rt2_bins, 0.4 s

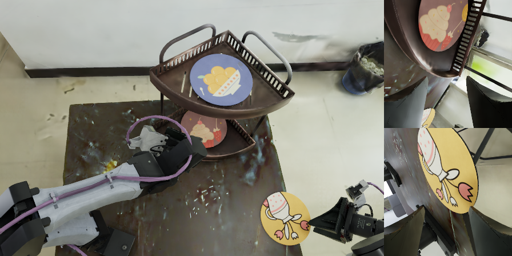R 243 -359 47, 12 79 -60, -3 -61 -79, 58. L 309 52 148, 75 5 -66, 66 -12 74, 50. Camera 8 -2 895, 43 9 -90, 33 -94 6

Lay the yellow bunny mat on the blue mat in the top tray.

0 127 127 107 130 131 126 84 128 128 128 127 128 129 108
